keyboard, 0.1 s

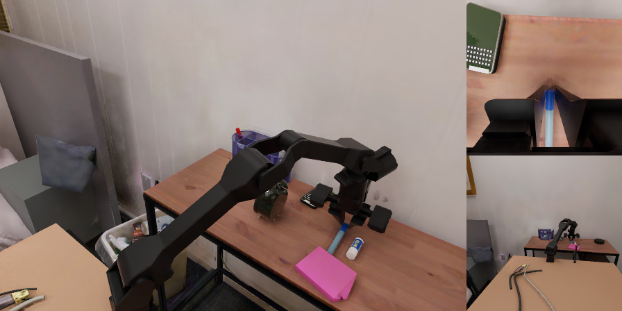R 307 582 649, 15 96 23, 82 1 -58, 13. Camera 604, 1 51 86, 100 -2 0

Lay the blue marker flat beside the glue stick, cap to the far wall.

> f1 z14
